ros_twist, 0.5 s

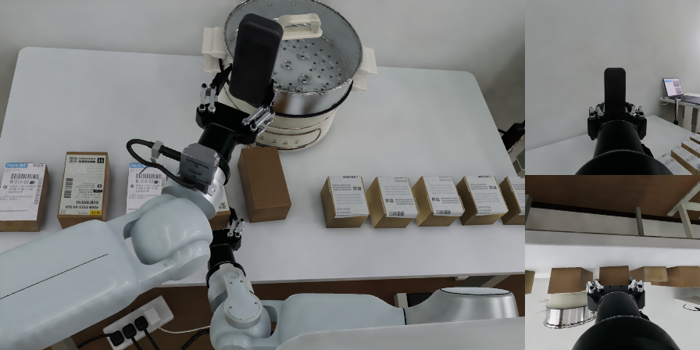R 489 121 33, 94 11 -32, -12 99 1, 77. L 541 71 352, 90 -43 0, -43 -90 0, 62. Camera 8 202 915, 52 -19 -83, -11 -98 16

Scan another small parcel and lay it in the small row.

right_twist: {linear: {x: 0.001, y: 0.000, z: 0.000}, angular: {x: 0.00, y: 0.00, z: 0.00}}
right_gripper: {position: 0.074}
left_twist: {linear: {x: 0.000, y: 0.000, z: 0.000}, angular: {x: 0.00, y: 0.00, z: 0.00}}
left_gripper: {position: 0.021}
